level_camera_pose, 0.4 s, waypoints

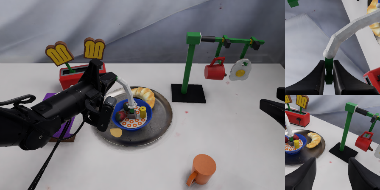R 242 250 250, -48 32 81, 84 -10 53, 41. L -87 305 386, 50 19 84, -34 94 0, 10. Camera 497, -1 68 73, 100 1 0
R561562313452532581584490553041 L478576347550519584466594500010

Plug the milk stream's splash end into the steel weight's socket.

R561562313452532581584490553042 L478578347551519584466594500000
